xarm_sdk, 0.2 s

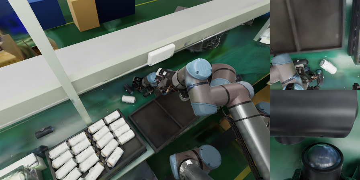R 721 263 21, 52 11 -85, -20 98 0, 54. L 373 330 411, 45 0 -89, 2 100 1, 88. Camera 48 709 1030, 52 -32 -79, -52 -85 0
right.set_servo_cartesian([721.0, 263.3, 21.2, 179.8, 32.1, -168.8])
right.set_gripper_position(528)
left.set_servo_cartesian([372.9, 329.7, 411.1, 179.2, 27.0, 178.6])
left.set_gripper_position(850)

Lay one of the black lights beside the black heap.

right.set_servo_cartesian([719.3, 262.4, 35.5, 179.9, 32.1, -168.7])
right.set_gripper_position(136)
